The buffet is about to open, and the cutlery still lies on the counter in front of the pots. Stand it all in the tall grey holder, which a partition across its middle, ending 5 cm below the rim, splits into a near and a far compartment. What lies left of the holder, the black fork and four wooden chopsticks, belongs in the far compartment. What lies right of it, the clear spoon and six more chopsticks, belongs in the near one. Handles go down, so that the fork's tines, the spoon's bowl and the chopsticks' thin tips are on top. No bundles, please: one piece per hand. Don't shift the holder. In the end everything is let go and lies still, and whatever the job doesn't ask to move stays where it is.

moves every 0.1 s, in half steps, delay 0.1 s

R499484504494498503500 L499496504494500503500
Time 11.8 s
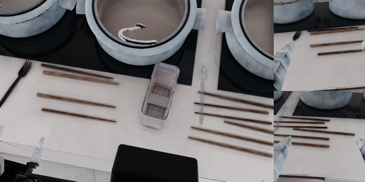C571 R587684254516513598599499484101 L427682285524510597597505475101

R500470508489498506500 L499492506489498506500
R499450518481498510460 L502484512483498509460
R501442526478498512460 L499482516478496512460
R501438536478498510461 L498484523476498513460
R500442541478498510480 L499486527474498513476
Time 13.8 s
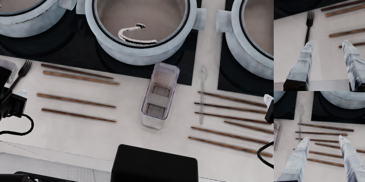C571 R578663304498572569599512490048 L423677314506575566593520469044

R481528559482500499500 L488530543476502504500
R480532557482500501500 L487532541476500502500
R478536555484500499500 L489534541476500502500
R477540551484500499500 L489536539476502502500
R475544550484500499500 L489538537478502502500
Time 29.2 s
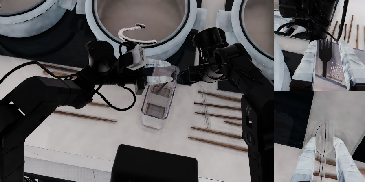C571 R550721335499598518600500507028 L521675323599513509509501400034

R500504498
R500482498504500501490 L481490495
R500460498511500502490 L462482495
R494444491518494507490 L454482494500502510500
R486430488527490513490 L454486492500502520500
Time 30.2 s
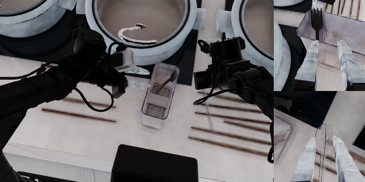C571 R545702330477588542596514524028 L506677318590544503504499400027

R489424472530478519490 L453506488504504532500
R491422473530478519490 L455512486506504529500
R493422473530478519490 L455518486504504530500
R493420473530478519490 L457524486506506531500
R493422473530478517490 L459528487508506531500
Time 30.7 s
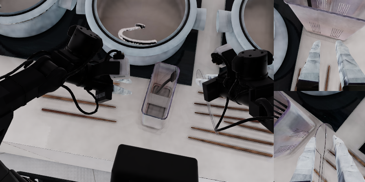C571 R541683322450568553584522550028 L493683313571570501498504400024

R493422473532478516490 L460530483508506529500
R493422473532478516490 L462532481506508529500
R493422473530478517490 L462534483506508529500
R491420473530478519490 L464538482506508529500
R489420474532478518490 L466542482504506532500
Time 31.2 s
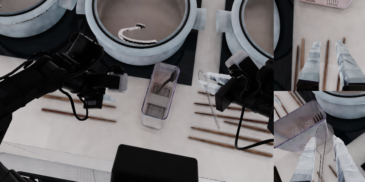C571 R538667316431548554569520570028 L484690311552585503491509401024

R487422472532480518490 L466542482502506534500
R481424473530482521490 L470542483502506534500
R476426472531482523490 L470544483500504535500
R469430473529482523490 L474544482498504535500
R462434473529482523490 L475544484497502537500
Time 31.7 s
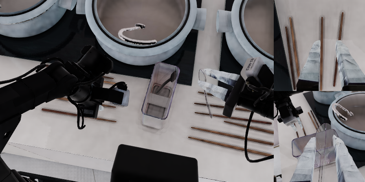C571 R533650310415520549552512585028 L475700307524597506484510402024

R456438474529484525490 L477542484497502539500
R454442474527484525490 L481538485497502537500
R468464482519490517490 L492524489496500523500
R471476487512494510490 L497520493497500515500
R469476487508494509490 L493518495498500513500
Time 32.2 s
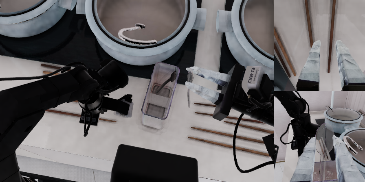C571 R523637305408495540540502592028 L469708304497600504482503402024

R469470487510494510490 L493518493498500513500
R476474490510496508490 L493516493498498513500
R480478492507498507490 L495514493498498509500
R484480493505498505490 L495512495497500507500
R486482492505498505490 L495508497499500506500
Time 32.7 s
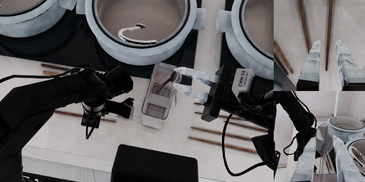C571 R517634303407488536536500593028 L468711303488599503483501402024

R489480494505498505490 L495508497499500506500
R489482494505498505490 L497508496499500506500
R489480494507498505490 L495508497499498506500
R491484496505498505490 L497506496
R495486497 L498504498
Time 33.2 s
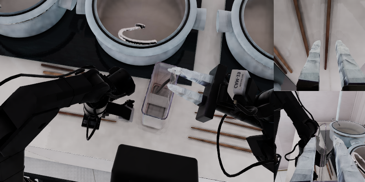C571 R514632302407484533534499594028 L467713303484599503483500402024

R500490498
R502490498
R502490498
R502490498
R502490498
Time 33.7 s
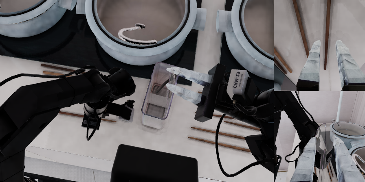C571 R514631302407483533534499594028 L467713303484599503483500401024

R500494498
hold
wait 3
R498496500503490504490
R496494499504480509490
R495526505503488504490
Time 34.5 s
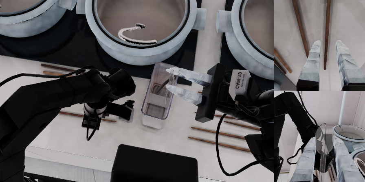C571 R513629300406479528529498596028 L467713302483599503483500401024

R492562510501498494490
R489576504500500490490
R488578502500500490490
R488580500498500490490
R487580498498500490490
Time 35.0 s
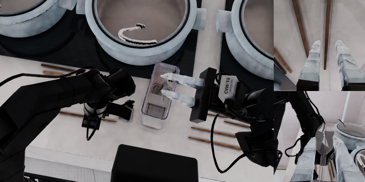C571 R511641302405482525526494596028 L467713302483599503483500401024

R487580498498500488490
R487580498498500488490
R487580498500500490490
R487580498500500490490
R488580500498500490490
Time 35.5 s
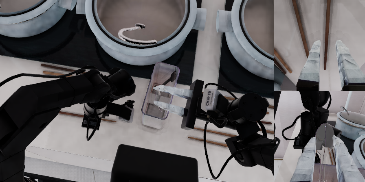C571 R508659301404489525526490596028 L467713302483599503483500401024

R489576498498500490490
R491558498499500492490
R496540499
R498518498500500498514
R500510500500500498511
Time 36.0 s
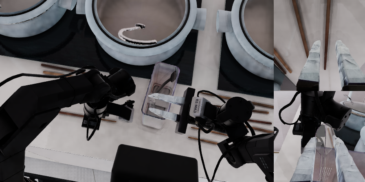C571 R506671301403494525526489596029 L467713302483599503483500401024

R500506500500500498509
R500506500
R500506500
R500506500
R519500494
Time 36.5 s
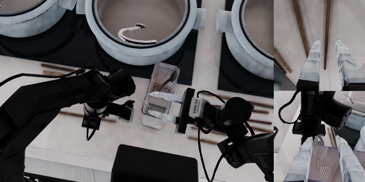C571 R506672301403494525526488596039 L467713302483599503483500401024

R539494489
R542494488496502489500
R537498489494502477500
R536500485490500469500
R539498489490502467500
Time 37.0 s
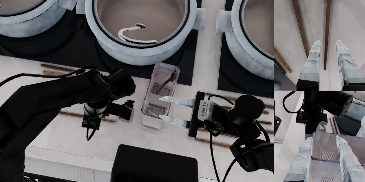C571 R514674298404508525524489596039 L467713302483599503483500401024

R539500489487502466485
R539502489489502463485
R539506491489502463491
R539510491489504465500
R537516491489504465500
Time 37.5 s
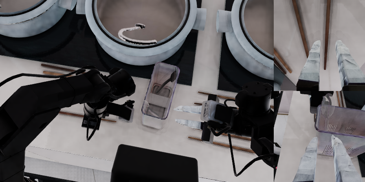C571 R523677295412541523522491597024 L467713302483599503483500401024

R537518489489502465500
R537522489489502465500
R535526489489504465500
R533530490489502465500
R530532488489500465500
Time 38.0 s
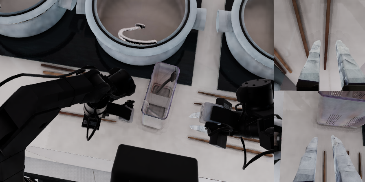C571 R533684292431569521522493597024 L467713302483599503483500401024

R530536488489502465500
R528538489489502465500
R526538489489500465500
R524540489487500464500
R522540488487500464500
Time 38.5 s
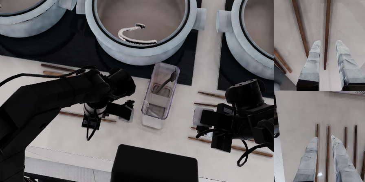C571 R541694289457589515522494597024 L467713302483599503483500401024

R520540488487500464500
R520540488487500464500
R521540490487502464500
R521538490487502464500
R519534490487500466500
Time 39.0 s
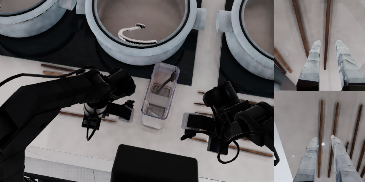C571 R548705286493600504522497598024 L467713302483599503483500401024

R509522494492500479500
R507518495495500485500
R509516496495500487500
R509514494496500489500
R509514496496502489500
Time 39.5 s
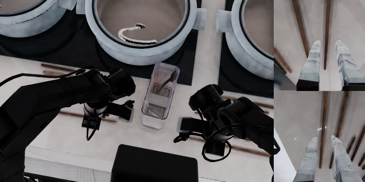C571 R551709285507600500521499598024 L467713302483599503483500401024

R507514495496502491500
R507514495496500491500
R507514497496500491500
R507510495497500493500
R503506495
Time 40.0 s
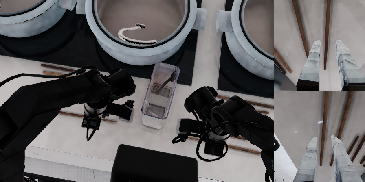C571 R553712284515599498522499598024 L467713302483599503483500401024

hold
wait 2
R502516500 L500514500
R504530501 L500526500
R504540501 L500538498
R504542501 L500542498
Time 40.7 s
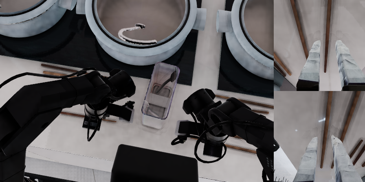C571 R553716284516599497521500598024 L467716302484599503483500401024

R502532500 L498532498
R502520500 L496522501
R502508502500500500476 L498512502498500502475
R500506502498500500476 L500506502500500500475
R500506502498500500489 L500506500500500500489
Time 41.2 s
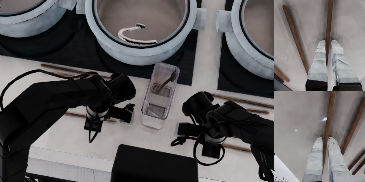C571 R553721284517599497521499598008 L467721302483599503483500401007

R502506502498500500495 L500506500
R502506502498502500495 L500506500
R502506502500502500495 L500506500
R500484500501500506495 L500484500499500494496
R500462500502500512495 L500462500498500488496
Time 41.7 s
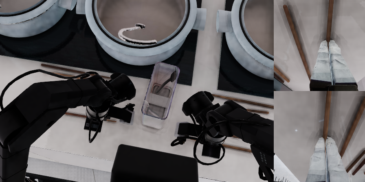C571 R553721284516599497521500598005 L467721302484599503483500401004

R487440508508504521495 L513440506498498478496
R475426517513506526495 L527426515500498469496
R467416520516508532495 L537414524503496463496
R465408521519508535495 L537406524502494459496
R464400523519508535495 L539400525502494457496
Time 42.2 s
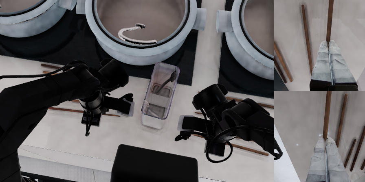C571 R548706285496600503525498597005 L472707304505600498485499401004

R463396521519510535495 L539396525502494459496
R464396523519510535495 L542396527503494461496
R463394521521508535495 L544396526503494461496
R463396521521508535495 L543400524503494463496
R465398519519506535495 L543402524501492463496
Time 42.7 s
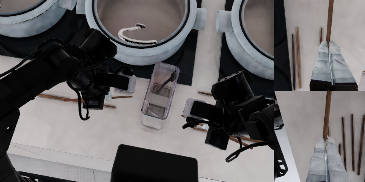C571 R539682290468593518534494594005 L483683309538593498489503401004

R465400517519506535495 L543406524499492464496
R463402519518508533495 L543408524500494465496
R463402517520506533495 L543414524500494467496
R461402520521506535495 L545416524500494467496
R463402517521506535495 L545418524498494466496
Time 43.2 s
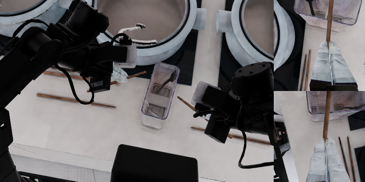C571 R529657294443575534543492590005 L495658314567574501497503400004

R463404517521506535495 L545418524498494466496
R464410515519506537495 L545426524500494465496
R464416515519506537495 L547430524501494463496
R464430515519506535495 L545440522501494461496
R464442513519506535495 L542446519501496461496
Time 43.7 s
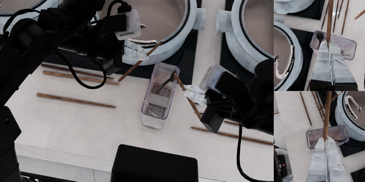C571 R520638299428551547551493586005 L506641319585552504504501400004

R469460510517506535495 L535462512499496464496
R473470507517506535495 L530466509501496461496
R482484503513504526495 L518478501502498469496
R488492500510504519495 L509486496504500477496
R492492501507504515495 L507486495503500481496
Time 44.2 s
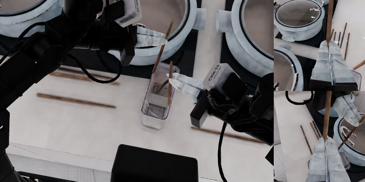C571 R513629302420522556557498582005 L514633324597523508508498400004

R496492499506500509495 L503490495500500490496
R500494498 L501494494
R502494498 L499494496
R504492497 L499494494
R504492499 L499494496
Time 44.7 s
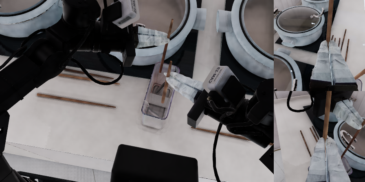C571 R512629302420518557557498582005 L515633324598519508509498400004

R502494500 L499494496
R500496500 L499494496
L500496498
hold
hold
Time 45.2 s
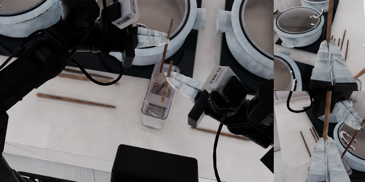C571 R513628301419517557557498582005 L515632323598519508508498400004

hold
R500524498 L504524499
R497550496502500500495 L510550500501500504496
R493574497501500494495 L510574500500500508496
R489582498498500490495 L511580502498500511496
R490580500498500490495 L511584502498500511496
R488580500498500490495 L511584504498500511496
